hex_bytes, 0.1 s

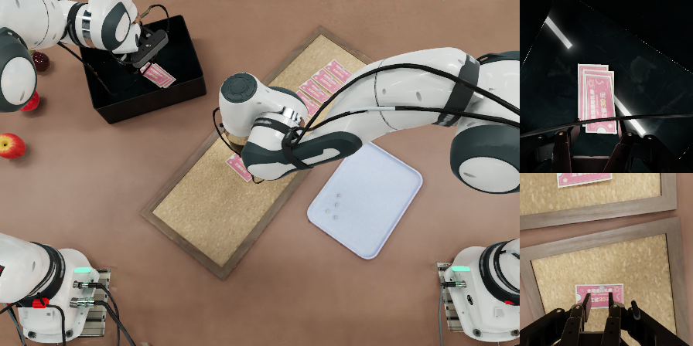R -51 983 399, 0 100 0, 68 0 -73, 29. L -364 1007 713, 1 100 0, -63 1 -77, 59. Camera 1038, -1 94 34, 100 1 0

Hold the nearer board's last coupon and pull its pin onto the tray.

800800800800800800ADD84780B6F0800800800567
